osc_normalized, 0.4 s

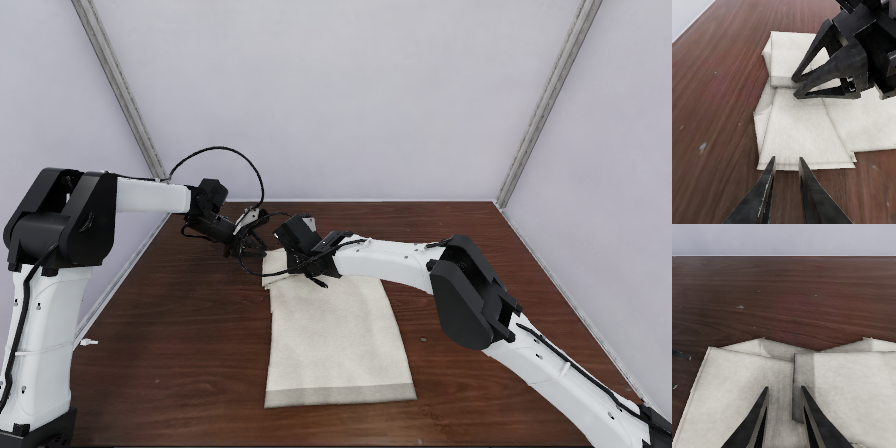R 450 88 29, 73 19 -66, 19 -98 -8, 32. L 456 202 43, 6 -74 -67, -99 -12 5, 24. Camera -79 6 575, 77 0 -63, 0 -100 0

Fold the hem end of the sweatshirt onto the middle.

[-0.002, 0.001, 0.003, 0.000, 0.000, 0.000, 0.31, 0.000, -0.004, 0.002, -0.002, -0.002, -0.006, 0.47]
